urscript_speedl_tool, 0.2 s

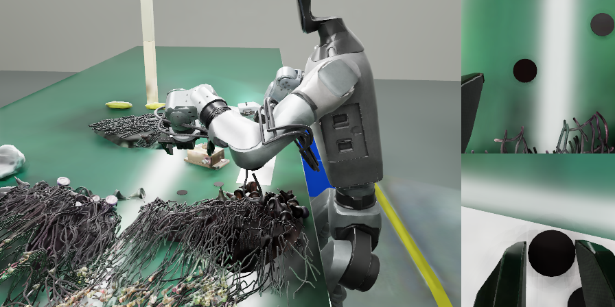R 72 443 1202, -41 91 -3, -4 1 100, 25. L -89 351 875, 5 79 61, 100 0 -8, 82. Camera 468, 0 37 93, 100 0 0

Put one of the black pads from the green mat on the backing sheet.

speedl(in_tool([-0.001, 0.001, 0.007, 0.00, 0.00, 0.00]), a=5) # right
rq_move(194) # right
speedl(in_tool([0.000, 0.000, 0.000, 0.00, 0.00, 0.00]), a=5) # left
rq_move(0) # left
